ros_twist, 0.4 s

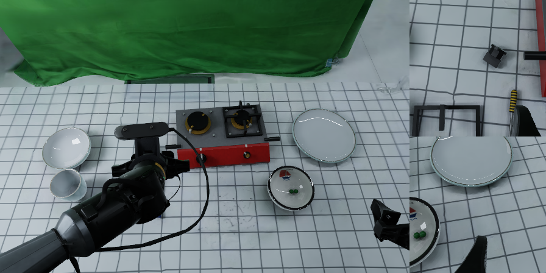R 211 -338 189, 74 -12 -66, -16 -99 0, 74. L 323 127 151, 58 11 -81, 11 -99 -5, 30. Camera 89 18 676, 49 1 -87, 1 -100 0

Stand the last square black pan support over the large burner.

right_twist: {linear: {x: 0.000, y: 0.000, z: 0.000}, angular: {x: 0.00, y: 0.00, z: 0.00}}
right_gripper: {position: 0.075}
left_twist: {linear: {x: -0.164, y: 0.163, z: -0.088}, angular: {x: -0.07, y: 0.17, z: 0.05}}
left_gripper: {position: 0.030}
